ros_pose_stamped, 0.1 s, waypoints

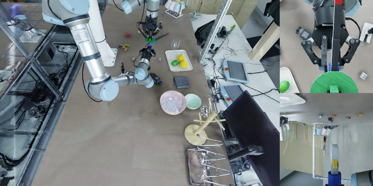R 463 -167 268, 20 98 2, -98 20 0, 20. L 465 -159 347, -1 2 -100, -97 24 1, 13. Camera 439 -1150 1009, -3 58 -82, 100 6 0
right_pose: {position: {x: 0.4631, y: -0.1670, z: 0.2685}, orientation: {x: -0.441, y: 0.542, z: 0.451, w: 0.555}}
right_gripper: {position: 0.0199}
left_pose: {position: {x: 0.4650, y: -0.1593, z: 0.3473}, orientation: {x: -0.617, y: 0.787, z: 0.012, w: 0.003}}
left_gripper: {position: 0.0126}

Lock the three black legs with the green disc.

right_pose: {position: {x: 0.4629, y: -0.1665, z: 0.2685}, orientation: {x: -0.443, y: 0.542, z: 0.455, w: 0.551}}
right_gripper: {position: 0.0004}
left_pose: {position: {x: 0.4648, y: -0.1591, z: 0.3482}, orientation: {x: -0.610, y: 0.792, z: 0.013, w: 0.003}}
left_gripper: {position: 0.0000}
